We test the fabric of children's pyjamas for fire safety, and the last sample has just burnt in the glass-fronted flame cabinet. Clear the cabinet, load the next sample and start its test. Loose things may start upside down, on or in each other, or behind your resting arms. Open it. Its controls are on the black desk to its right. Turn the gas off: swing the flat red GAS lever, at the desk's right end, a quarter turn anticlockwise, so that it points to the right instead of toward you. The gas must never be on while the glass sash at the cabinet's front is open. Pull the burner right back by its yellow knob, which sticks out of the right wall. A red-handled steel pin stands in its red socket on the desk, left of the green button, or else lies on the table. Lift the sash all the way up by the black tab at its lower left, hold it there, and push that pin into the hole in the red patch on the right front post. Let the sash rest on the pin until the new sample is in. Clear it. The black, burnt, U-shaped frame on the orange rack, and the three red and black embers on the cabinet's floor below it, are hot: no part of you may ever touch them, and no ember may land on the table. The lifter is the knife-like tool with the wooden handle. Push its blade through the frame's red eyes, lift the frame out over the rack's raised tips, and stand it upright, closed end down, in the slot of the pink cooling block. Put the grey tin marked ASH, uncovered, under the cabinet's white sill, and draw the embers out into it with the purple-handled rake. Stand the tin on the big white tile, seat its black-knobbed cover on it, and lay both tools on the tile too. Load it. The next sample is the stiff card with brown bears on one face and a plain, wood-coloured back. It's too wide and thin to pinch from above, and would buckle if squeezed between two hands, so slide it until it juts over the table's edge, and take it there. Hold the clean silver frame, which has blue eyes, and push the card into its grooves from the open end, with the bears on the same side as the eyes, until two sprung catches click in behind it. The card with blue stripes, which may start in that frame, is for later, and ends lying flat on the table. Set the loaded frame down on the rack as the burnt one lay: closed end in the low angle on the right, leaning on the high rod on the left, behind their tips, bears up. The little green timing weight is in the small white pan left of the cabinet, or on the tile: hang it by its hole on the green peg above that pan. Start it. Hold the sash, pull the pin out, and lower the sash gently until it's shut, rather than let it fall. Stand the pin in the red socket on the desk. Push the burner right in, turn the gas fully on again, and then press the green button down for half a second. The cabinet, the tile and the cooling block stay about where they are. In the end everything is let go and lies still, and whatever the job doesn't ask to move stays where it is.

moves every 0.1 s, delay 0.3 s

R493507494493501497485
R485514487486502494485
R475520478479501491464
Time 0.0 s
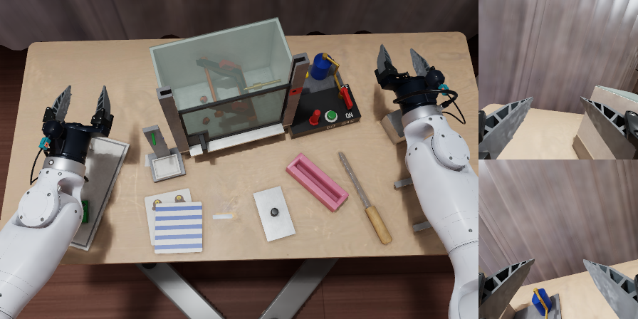C571 R585698376485505599591539512082e599673237 L422695351514498599595474486083e395667216

R470526473473502489471
R467524471472503489460
R465522473472502489471
R466519476474502490471
R465517479477502491484
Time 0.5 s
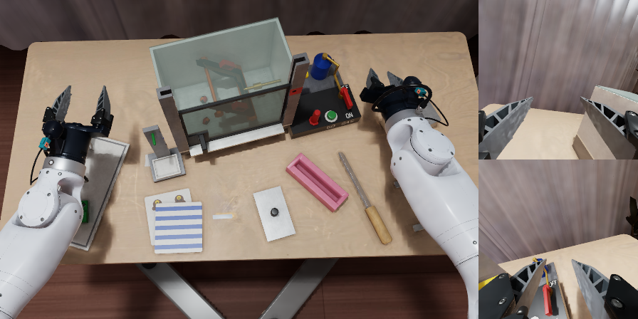C571 R577710366495542591597525494035e603670235 L422695351514498599595474486083e395667216

R472512486483501494500
R477508492489500496500
R489504497495500498500
R493501500
hold
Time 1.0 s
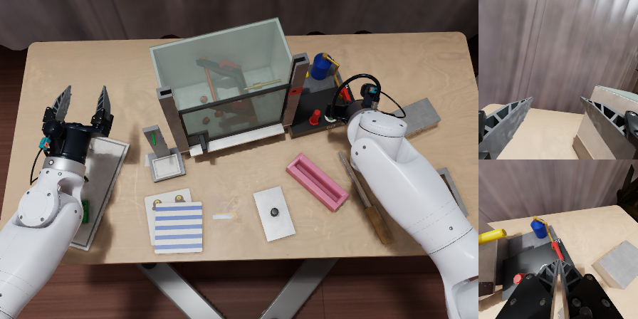C571 R564721353510575566598502483000e597671242 L422695351514498599595474486083e395667216

hold
R497512509
R494525518
R498526517
R502520514
R508510506
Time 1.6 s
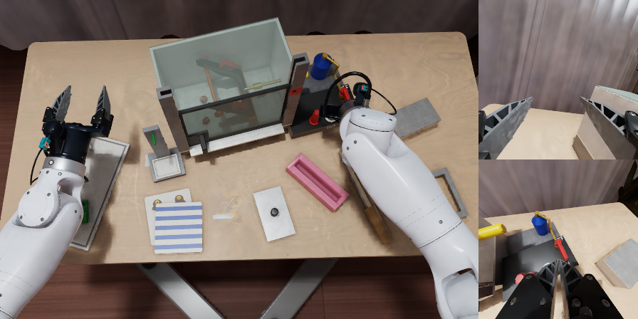C571 R562725355511576564599500483000e593672245 L422695351514498599595474486083e395667216

R509503499
R512500499
R514501500
R516501502
R517500504
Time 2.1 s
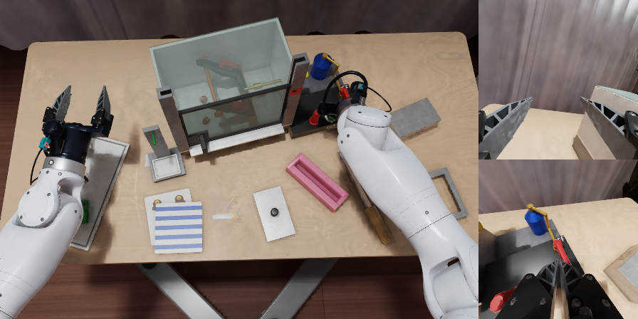C571 R563731359510577564599501484000e590672247 L422695351514498599595474486083e395667216

R516499506
R515499507
R514499508
R512499510
R509498511
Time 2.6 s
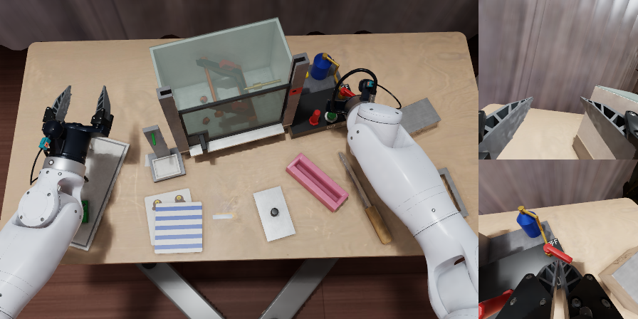C571 R568732361509577563599501484000e591671248 L422695351514498599595474486083e395667216

R507498511
R504498509
R502498508
R500498507
R500498506
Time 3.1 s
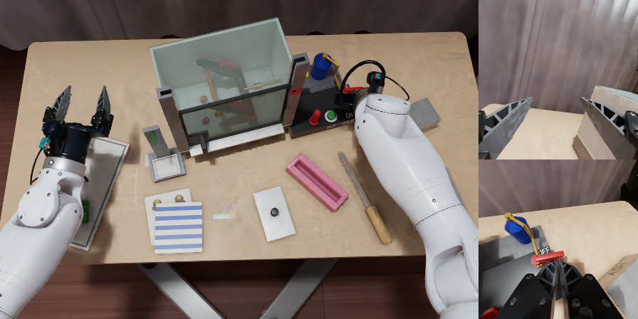C571 R573732366510577563599500483000e589669251 L422695351514498599595474486083e395667216

R500499504
R499498503
R498497503
R498497503
R498497503
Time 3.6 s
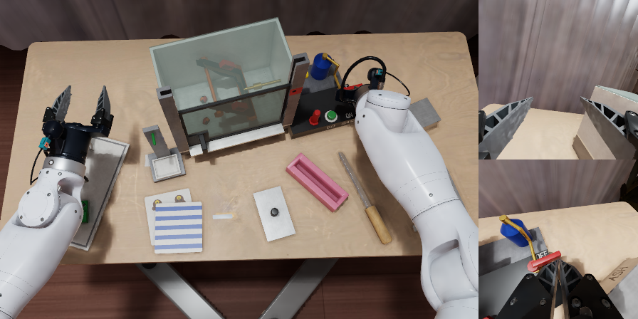C571 R574733368511577563599500483000e588669252 L422695351514498599595474486083e395667216

R498497503
R498496503
R498496503
R496483498
R495470492
R487467493500505512514
R480471496499511522509
R474474501499514527512
R467479501499515529506
R467484501498515530513
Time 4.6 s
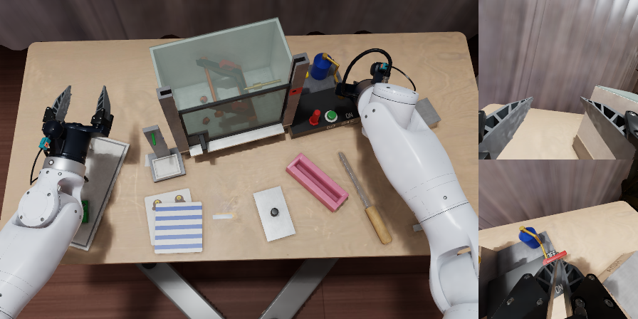C571 R570722365505579561597511477006e590669251 L422695351514498599595474486083e395667216

R466487501498515531510
R468491501498516531514
R467494500498515530510
R468498500498515529507
R469501500498514528500
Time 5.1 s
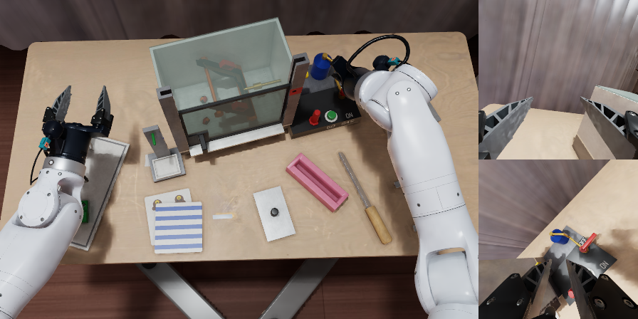C571 R554712365479577560567556451026e585673251 L422695351514498599595474486083e395667216

R475504499498510522500
R482506498498507515500
R491504499499504508500
R496502499
hold
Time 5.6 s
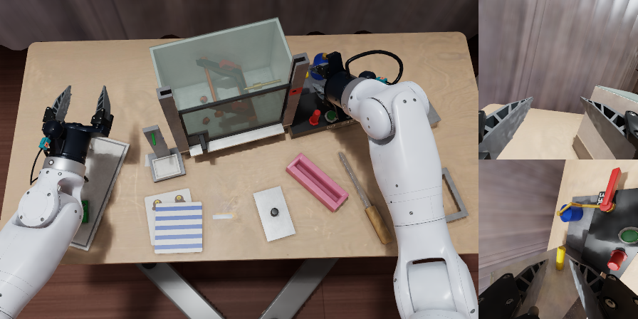C571 R540711365460566563522574437034e578680248 L422695351514498599595474486083e395667216

hold
R496509507
R492518515
R489521516
R489518515
R493510509500500500477
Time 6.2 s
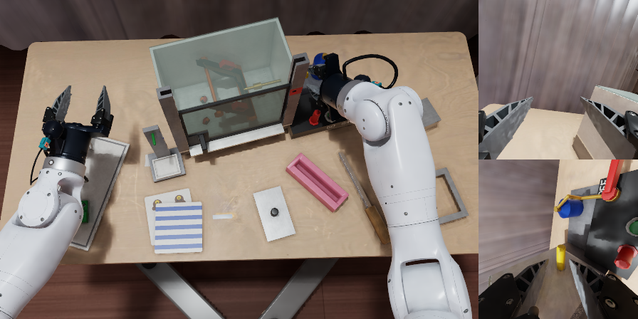C571 R538714367458564564517575436034e576681248 L422695351514498599595474486083e395667216

R497503503500500500477
R500499501500499499487
R500501499500499499494
R500501500500500499494
R500501500500500499494
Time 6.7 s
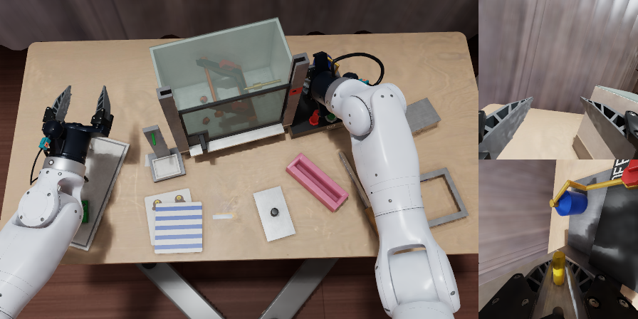C571 R534720372458564564516575436018e571679252 L422695351514498599595474486083e395667216

R508501501500500500504
R515501503
R522501504
R524501505
R522501504
R520501504
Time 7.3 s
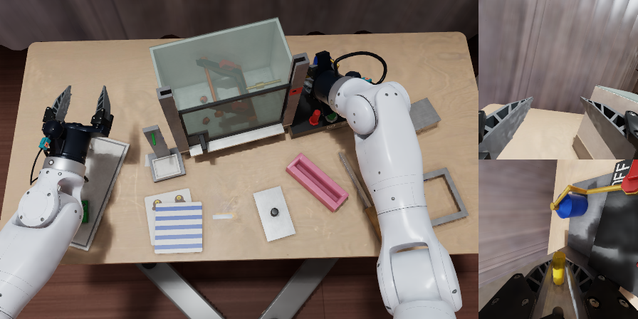C571 R536720372457564564517575436018e572678253 L422695351514498599595474486083e395667216

R517501503
R515501503
R510501502500501499518
R506501501500501499518
R503500500500500500511
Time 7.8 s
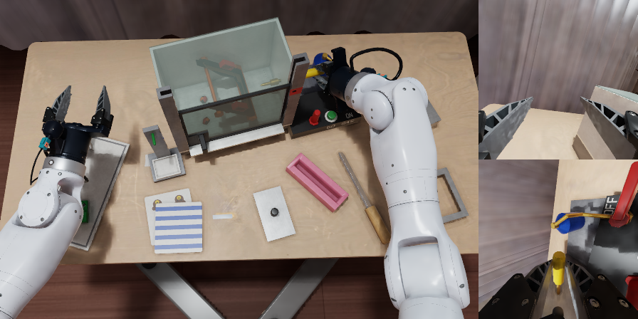C571 R544720374457564564517575436018e574676254 L422695351514498599595474486083e395667216

R502500500
R502500500
hold
hold
hold
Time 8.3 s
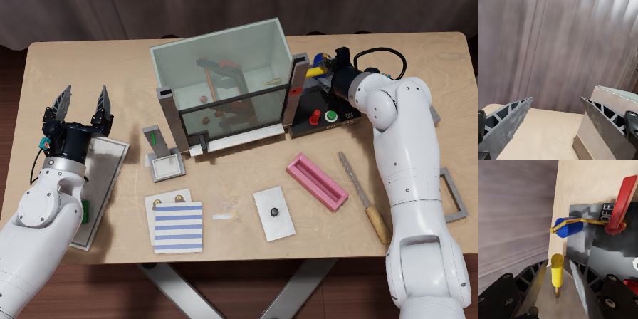C571 R546720375458564564517575436035e575675254 L422695351514498599595474486083e395667216

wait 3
R505489489500500499500 L509494488499499501500
R510479478500499499500 L518489475498497502500
R510486472502491490500 L531487462498497503490
R507498471503483481500 L538488455497497503490
R503505471503479477500 L544493454495496504486
R502507472503478476500 L546497456495495504491
R501508472503477475500 L550503458495495504486
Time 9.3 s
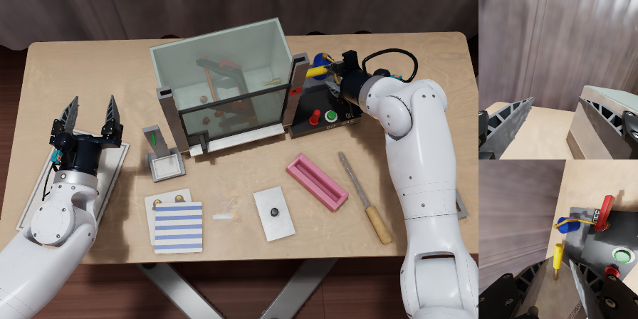C571 R549714367458566562530574440035e582677249 L431690341508501600597477493076e392664211

R501507473504477475500 L552508461495494504490
R500507476504477476500 L554516466494494504485
R499507477504476476500 L555522471494493504489
R498506482504476475500 L553530479494493503485
R497504486504477475500e515480503 L552538485494493503490
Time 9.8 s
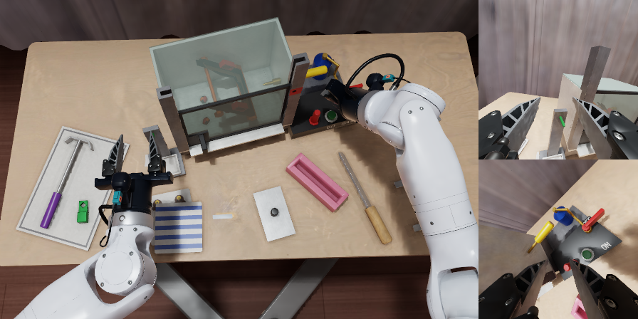C571 R549716353466578552579554470035e591674244 L453691321494509599599487507054e396670210

R494503493504478477500e512477509 L544543494494493504495
R497502500504479477500 L540545502494494504500
R496501505503484483500 L526536507497495503500e545523496
R493501508502488489500 L517526508498497502500e534517491
R495501506501494495500e501487510 L505518503497498501500
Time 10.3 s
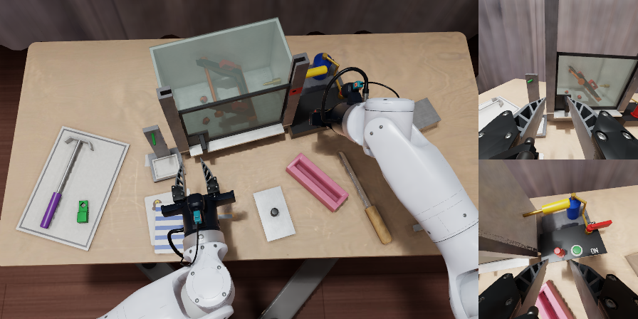C571 R548720345481586548598515512035e597667245 L477708315479519596597497522037e419690216

R497499502e503489505 L502505501
R503498501
R502499501
hold
hold
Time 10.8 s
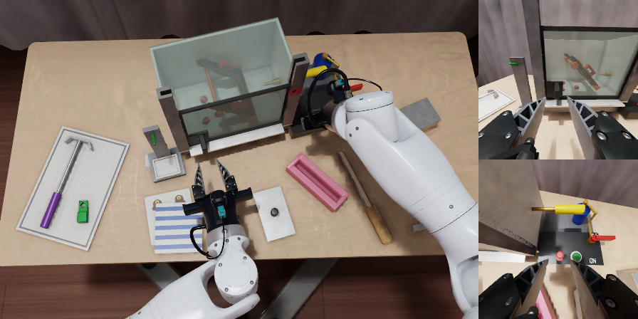C571 R546720347486587548596501527035e596662250 L483717317475521594597500526037e432696216

R499509503 L498503508
R499518506501500499500 L496505517
R497523506 L494504523
R496523505e494495509 L494503525e508501506
R497521504e495493509 L494503524e508501505
R500515506 L494504520
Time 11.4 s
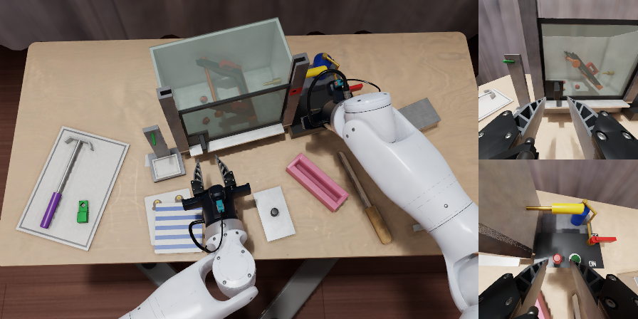C571 R546724349487586549596500526035e595663250 L482719322475521594597501525037e432696217

R499508504500500499465 L497502512501499500463
R497503501500500500465 L499498505501499500463
R498500501500500500479 L500498501500500500479
R499500500500500500485 L500498500500500500488
R499500500500500500485 L500498500501500500488
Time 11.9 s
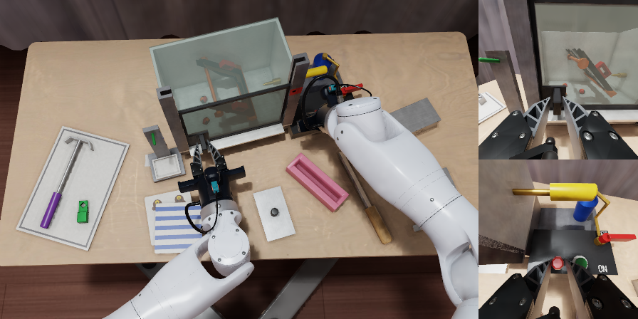C571 R545732351487586549596500526018e593662253 L479721330474521594597500526017e435696220

R499500500500500500485 L500498501501500500488
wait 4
R500484500 L500488500
R500468500 L500476500
R499462488509502505490 L500470500
R499465473517505509490 L500469500
R502477458522507511490e546491443 L500468500
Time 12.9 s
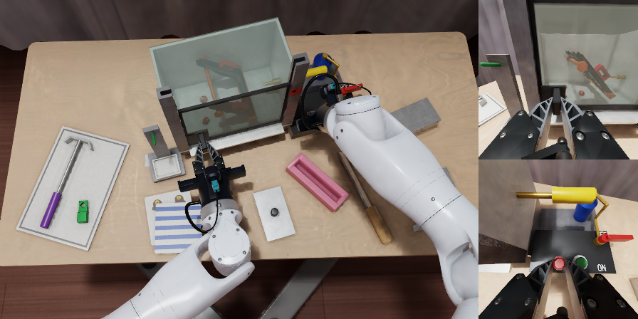C571 R545728351487587548597500526015e595661251 L479718330474521594597501526012e434696221

R501480455528508514490e540488441 L500468500
R500485456529508514490 L500469500
R496488460527508515490 L500468500e506503498
R492488468527508515490 L500468500e509504497
R490487474527508515490 L500469499
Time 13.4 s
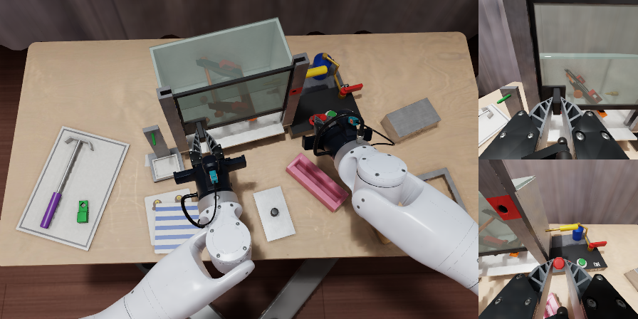C571 R543708339478554581598514517015e610659233 L479703330474520594597501526012e433695222

R485487481527508517490 L500469500
R484487488528508517490 L500468500
R482487496527508516490 L500472499e513503500
R481487503527508516490 L500476499e515505497
R483489509521506513490e449546501 L500483499
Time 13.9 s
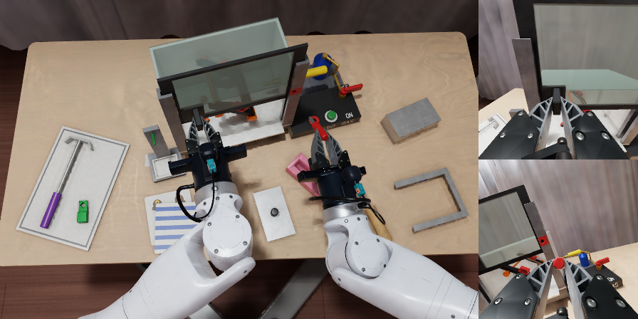C571 R540695327485495599592536516015e609668223 L479687330474521594597501526012e436695224

R486493512514505510490e448541491 L500486499
R494498506507503506490 L500488499
R498504501 L500488499e513504496
R500502500e494505492 L500493499e512504494
Re495505492 L500494499
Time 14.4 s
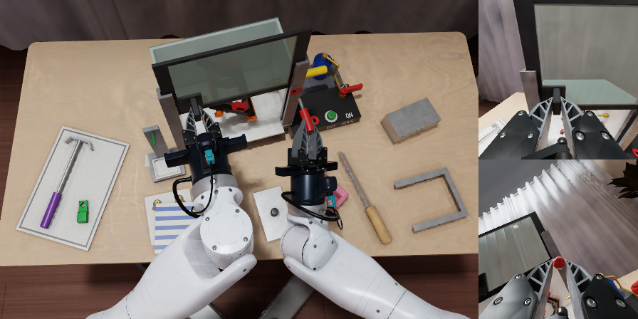C571 R532688329501457590584549523015e588689223 L479677330474520595597501526012e440696224

R501503499 L500493499
R500502499 L500493499
L500493499
L500494500
L500494500
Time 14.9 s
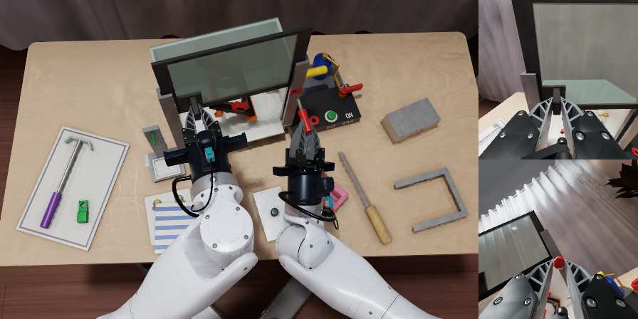C571 R532689329502457590583550522015e585692221 L479676330474522594597502526012e443697223

L500494499
L500494499
L500494500
L500494500
R498501503499500500490 L500494499
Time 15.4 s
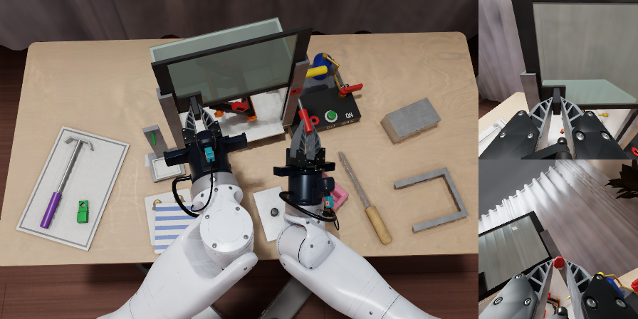C571 R532688329502456590584550523015e584692220 L479676330474522594597502526012e443697223

R497501506498500500490 L500494499
R498499506 L500494500
R498499506499499500490e491507492 L500494500
R498500507e488509490 L500494499
R501502504 L500494499
R499501505 L500494500
R499500507 L500494500
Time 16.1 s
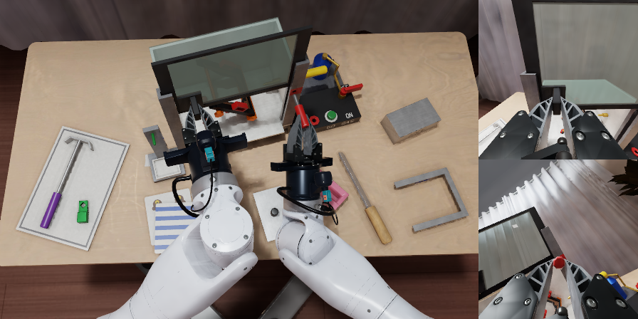C571 R531688332500458591584549523015e582693220 L479676330474522594597502526012e443697223

R499499506e487506495 L500494499
R498499506e485508493 L500494499
R499502506 L500494500
R499500505 L500494500
R499500506 L500494499
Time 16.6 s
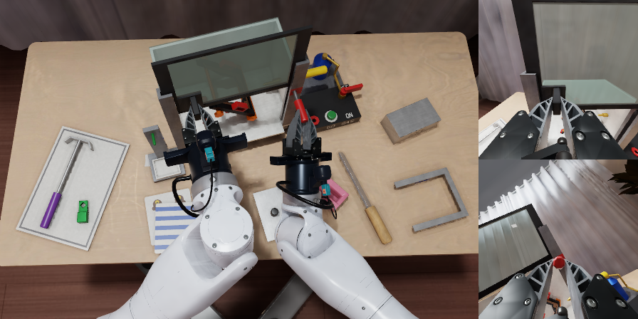C571 R530689335500458591584550522015e578695219 L479676330474522594597502526012e443697223

R498500507e486505497 L500494499
R498500507e484506495 L500494500
R499501505 L500494500
R499501506 L500494499
R499500506 L500494499
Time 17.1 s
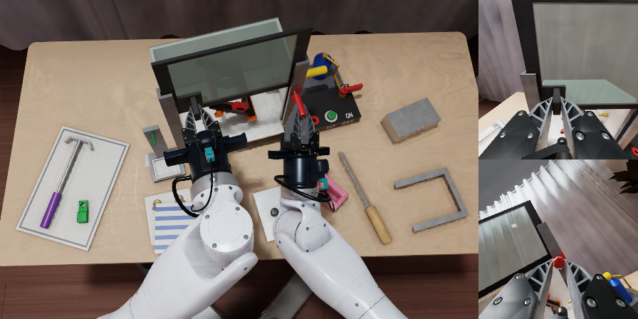C571 R530689338500459591584550522015e574697218 L479676330474522594597502526012e443697223

R499500504e492503498 L500494500
Re493503496 L500494500
L500494499
L500494499
L500494500
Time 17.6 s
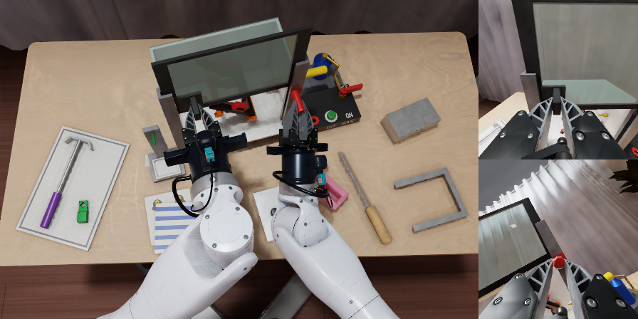C571 R529689340501458591584550522015e570698218 L479676330474522594597502526012e443697223

L500494500
L500494499
L500494499
L500497500
L500500499
L500502499
Re492503494 L500505500e504503492
R500500500500500500521e490504493 L499507500e505504491
R500501500499500500521 L500511499
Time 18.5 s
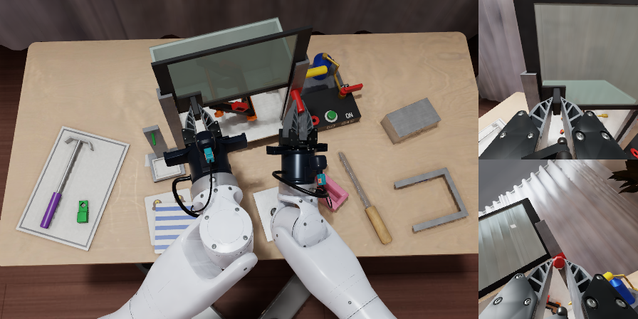C571 R529689340501458591583550522015e569699217 L479676330474521594597500526012e443697223

R500500500500500500516 L500510499498500500524
L500508499498500500524
L500508500498500500518
L500509500
L501509500
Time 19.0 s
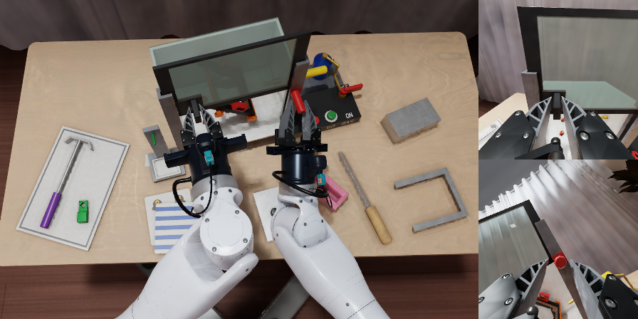C571 R529689340501459591584550522035e568699216 L479676330474519595596500526025e444698221

L501509500
L501507500
L500504500
L500503500
hold
